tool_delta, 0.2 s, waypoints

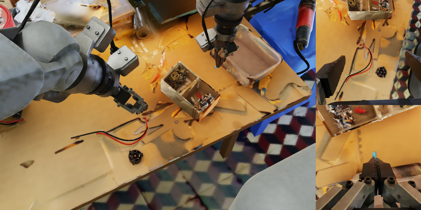R 172 753 624, 2 100 0, -40 0 91, 4. L -56 619 420, 32 88 34, 73 0 -69, 79. Camera 845, 0 84 54, 100 0 0

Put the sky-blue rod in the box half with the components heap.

R546481505500502509496 L500500499500500500501
